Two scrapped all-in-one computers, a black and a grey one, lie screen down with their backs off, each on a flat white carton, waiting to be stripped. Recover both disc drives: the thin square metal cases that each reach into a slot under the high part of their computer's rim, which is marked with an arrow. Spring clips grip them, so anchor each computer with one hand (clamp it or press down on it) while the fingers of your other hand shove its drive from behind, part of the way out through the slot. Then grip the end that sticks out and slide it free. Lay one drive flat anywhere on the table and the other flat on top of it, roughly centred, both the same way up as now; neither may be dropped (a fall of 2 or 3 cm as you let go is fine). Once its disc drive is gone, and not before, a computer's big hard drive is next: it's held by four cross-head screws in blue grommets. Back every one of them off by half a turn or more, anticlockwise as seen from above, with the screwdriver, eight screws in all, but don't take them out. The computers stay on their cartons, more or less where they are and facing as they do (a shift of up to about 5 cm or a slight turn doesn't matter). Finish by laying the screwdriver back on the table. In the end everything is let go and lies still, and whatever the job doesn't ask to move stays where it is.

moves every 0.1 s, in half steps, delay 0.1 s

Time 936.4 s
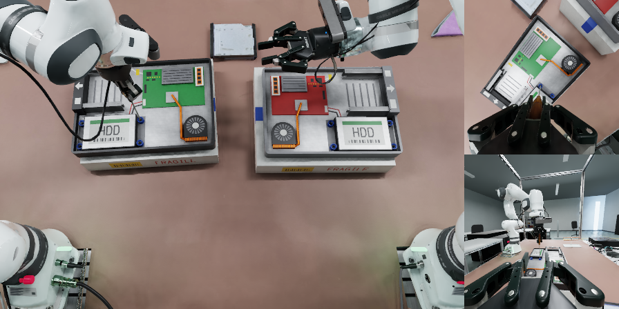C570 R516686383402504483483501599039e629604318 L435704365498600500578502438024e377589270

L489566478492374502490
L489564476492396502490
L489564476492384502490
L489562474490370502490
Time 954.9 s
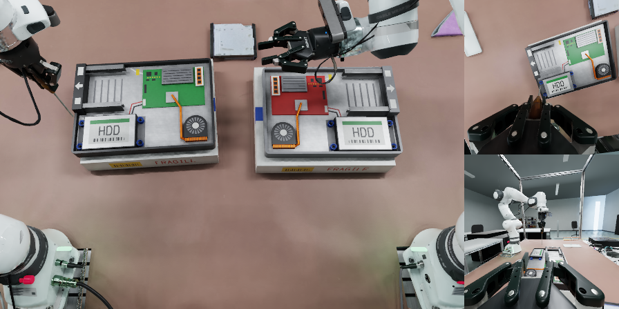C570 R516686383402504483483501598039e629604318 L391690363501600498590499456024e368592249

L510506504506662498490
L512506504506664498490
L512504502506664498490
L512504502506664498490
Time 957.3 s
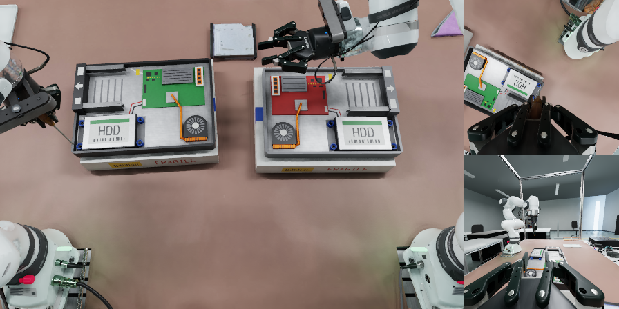C570 R516686383402504483483501598039e629604318 L391696342500600497414499449024e340604238

L510514506506506498490
L508510506506506500490
L508508506506506500490
L508508506506506500490
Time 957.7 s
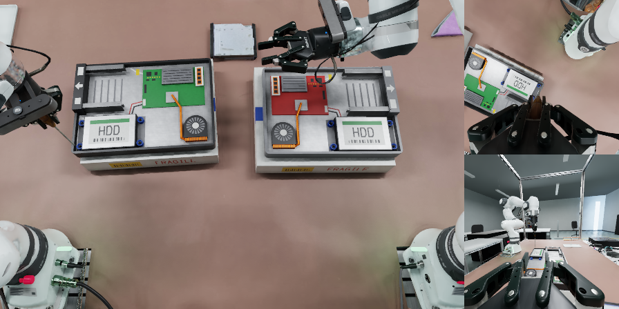C570 R516686383402504483483501598039e629604318 L392697342500600497414499449024e340604238

L508508506506506498490
L510506504504506498490
L508504502
L506500500
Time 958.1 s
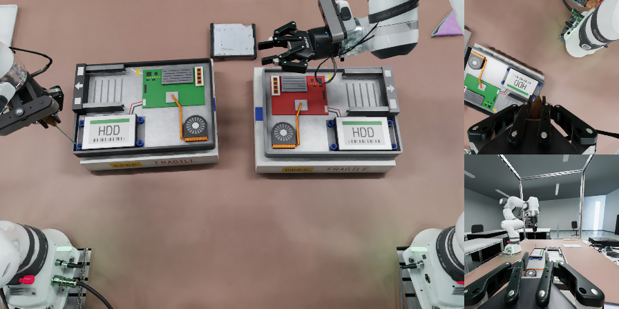C570 R516686383402504483483501598039e629604318 L392698343500600499413500451024e339604238

L504498500
hold
hold
hold
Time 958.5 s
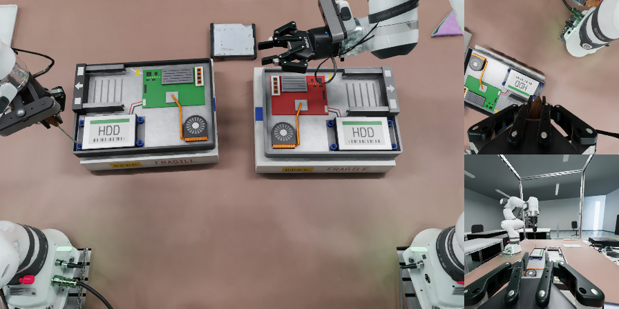C570 R516686383402504483483501598039e629604318 L393698343500600500412500452024e338604239

hold
hold
hold
hold
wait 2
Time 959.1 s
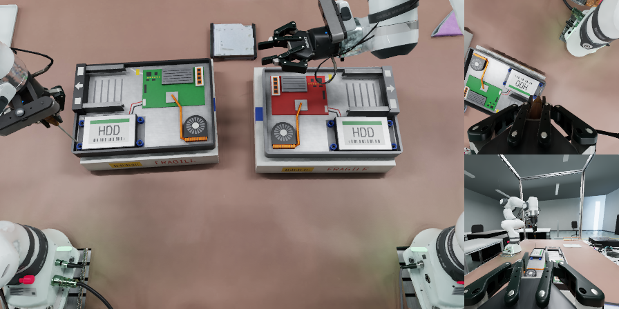C570 R516686383402504483483501598039e629604318 L393698343501600500412501452024e338605239

hold
L498508498
L498514500
L498512502
L500512504
L500514506
L500514506
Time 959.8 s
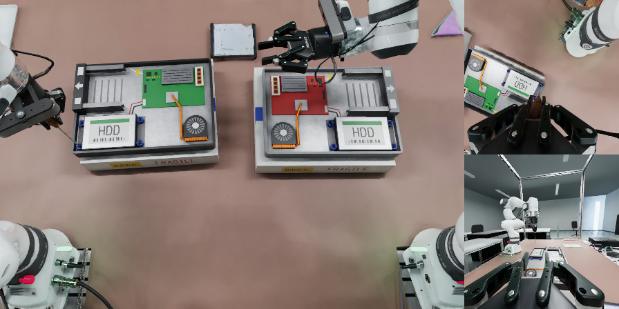C570 R516686383402504483483501598039e629604318 L393699343501600500412501452024e338605239

L500514506
L500516506
L500516506
L500514506
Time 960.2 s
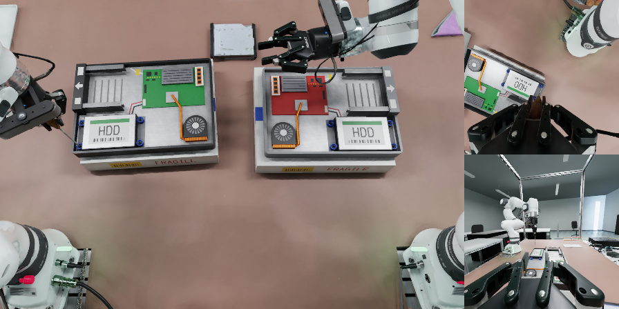C570 R516686383402504483483501598039e629604318 L393701343501600500412501452024e338605239

L500512506
L498508508
L498506508
L498506508
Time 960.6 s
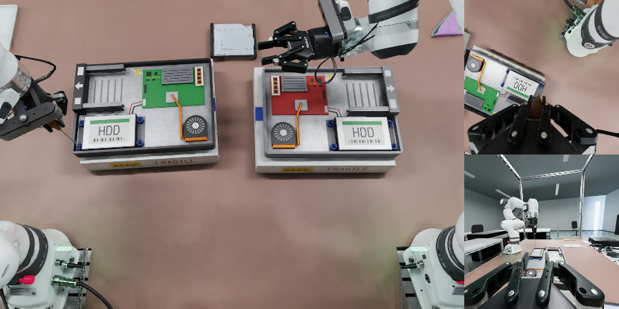C570 R516686383402504483483501598039e629604318 L393701342501600500412501452024e338605239

L498506508
L498506508
L498506506
L496504504
L496504504
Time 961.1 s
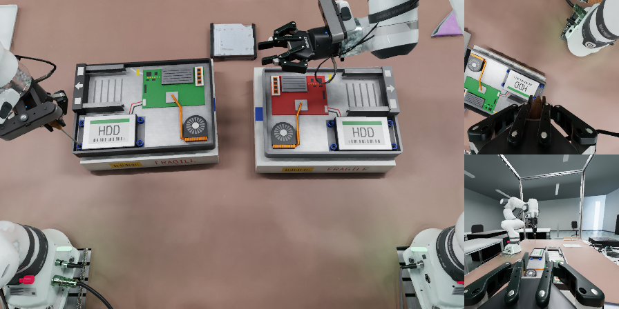C570 R516686383402504483483501598039e629604318 L393702343502600500412502452024e338604239

L496502504
L496500504
L496498504
L498496504
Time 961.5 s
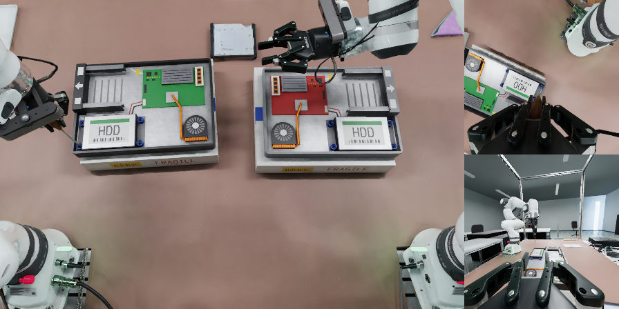C570 R516686383402504483483501598039e629604318 L393703343501600500412501452024e338604240

L498494502
L500496502
hold
hold
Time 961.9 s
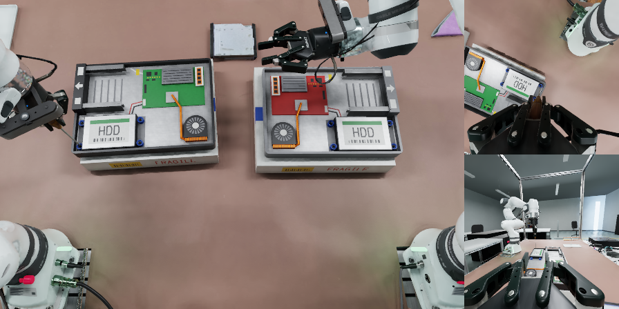C570 R516686383402504483483501598039e629604318 L393702344501600500412501452024e339603240

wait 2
L498500498
L496508498
L496520494
L496534490498500502490
L496548486496500502490
L495558482
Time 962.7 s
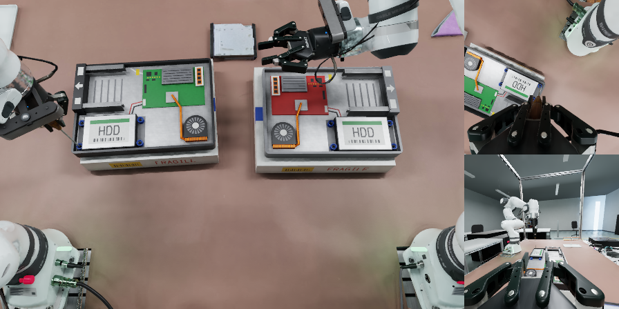C570 R516686383402504483483501598039e629604318 L392703344500600500412500452024e339603240

L495568476494500502490
L493576470492500502490
L493580466490500502490
L493580462488500502490
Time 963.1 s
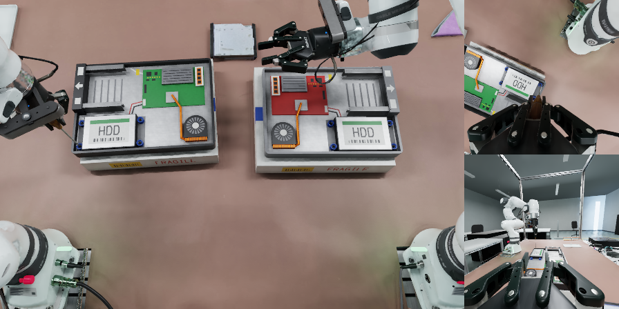C570 R516686383402504483483501598039e629604318 L392703345500600501412500452024e340603241

L501578464488488502490
L507574464488478504490
L511572466488470504490
L513568466490428504490
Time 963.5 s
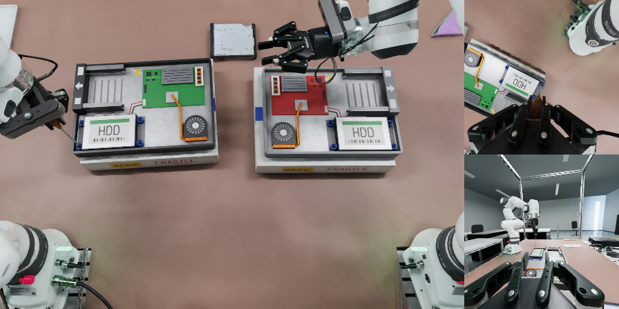C570 R516686383402504483483501598039e629604318 L392703345499600501416500446024e341602241

L513566464490388504490e548476508
L511564464490358502490
L511564466492344500490
L511562466494340500490
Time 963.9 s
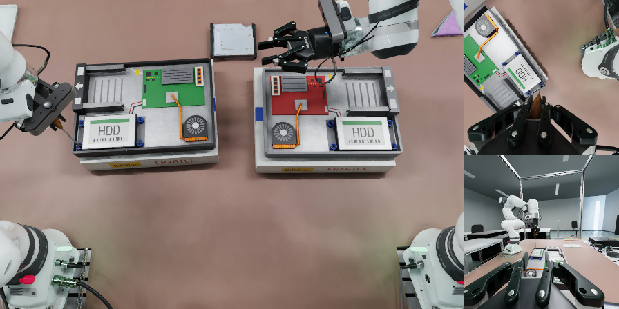C570 R516686383402504483483501598039e629604318 L393703345497600500463499407024e346600239

L513562468494338500490
L511562468496338500490
L509562470496338500490
L507562470496336500490
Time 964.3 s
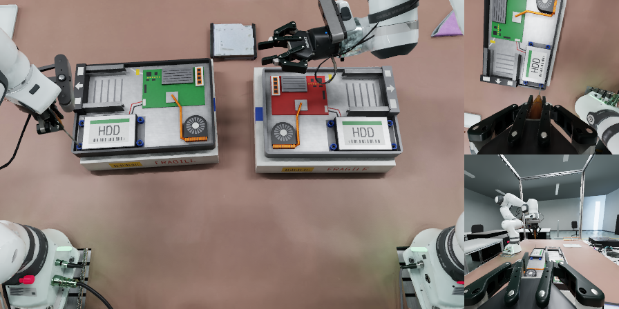C570 R516686383402504483483501598039e629604318 L394703344496600499543501410024e357599236

L505562470496336500490
L503562470496336500490
L501562468494336500490
L501560468494336498490
